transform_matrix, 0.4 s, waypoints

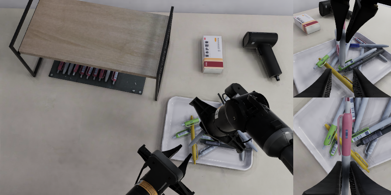R 299 -145 126, 13 16 -98, -65 -73 -21, 9. L 231 -82 121, 70 -62 -36, -66 -75 -1, 26. Camera 81 0 877, 37 2 -93, 5 -100 0
right matrix: 0.744 -0.654 0.134 0.299 -0.668 -0.728 0.157 -0.145 -0.005 -0.206 -0.979 0.126; gripper: 0.009
left matrix: 0.266 -0.661 0.702 0.231 -0.241 -0.750 -0.616 -0.082 0.934 -0.005 -0.358 0.121; gripper: 0.026

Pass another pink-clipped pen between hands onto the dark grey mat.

right gripper: 0.000
left matrix: 0.230 -0.682 0.694 0.268 -0.216 -0.731 -0.647 -0.116 0.949 -0.001 -0.316 0.120; gripper: 0.027
